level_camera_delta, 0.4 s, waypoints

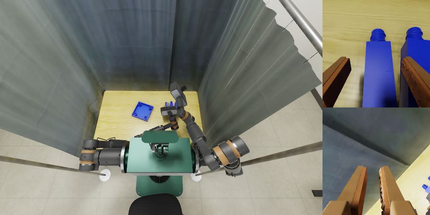R 120 785 592, 3 38 93, 55 77 -33, 10. L 67 1182 648, -11 65 75, 99 1 14, 43. Camera 1233, 1 88 48, 100 -1 0

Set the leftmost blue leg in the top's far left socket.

R500500500500500500501 L499512498500500500499
